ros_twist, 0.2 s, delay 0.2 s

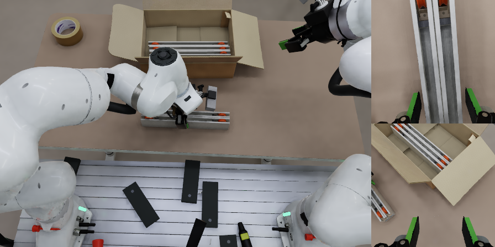R 426 -283 307, 40 44 -81, 74 -67 0, 61. L 301 9 40, 0 -16 -99, -100 1 0, 62. Camera -196 -9 1026, 43 1 -90, 4 -100 0

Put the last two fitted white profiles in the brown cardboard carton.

right_twist: {linear: {x: 0.000, y: 0.000, z: 0.000}, angular: {x: 0.00, y: 0.00, z: 0.00}}
right_gripper: {position: 0.060}
left_twist: {linear: {x: 0.002, y: 0.001, z: 0.005}, angular: {x: 0.00, y: -0.02, z: -0.01}}
left_gripper: {position: 0.004}
